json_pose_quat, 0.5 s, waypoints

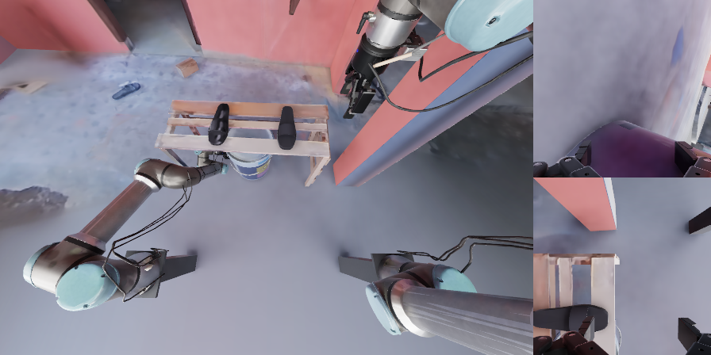R 482 -217 810, 0 1 -100, -100 6 0, 88. L 789 235 53, 29 -78 -55, 47 -39 79, 87. Camera 104 4 1178, 38 1 -92, 1 -100 -1
{"right": {"position": [0.482, -0.217, 0.810], "rotation": [0.004, -0.684, 0.729, 0.001], "gripper": 0.088}, "left": {"position": [0.789, 0.235, 0.053], "rotation": [0.472, 0.834, 0.287, 0.014], "gripper": 0.087}}

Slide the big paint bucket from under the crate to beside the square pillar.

{"right": {"gripper": 0.087}, "left": {"position": [0.771, 0.209, 0.061], "rotation": [0.477, 0.835, 0.274, 0.009], "gripper": 0.088}}
